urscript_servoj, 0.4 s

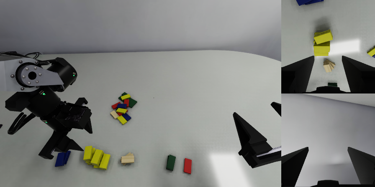R joints 14 5 2 0 2 -6, 236 -238 230, 98 21 -3, -21 97 -12, 88. L joints -15 89 56 -55 14 85, 237 177 104, -5 -26 -97, 98 -20 0, 52. Camera 56 5 474, 70 3 -71, 1 -100 -3
servoj([0.2501, 0.0820, 0.0394, 0.0046, 0.0392, -0.1105]) # right
rq_move(0) # right
servoj([-0.2670, 1.5566, 0.9763, -0.9640, 0.2506, 1.4865]) # left
rq_move(103) # left

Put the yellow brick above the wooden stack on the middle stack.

halt
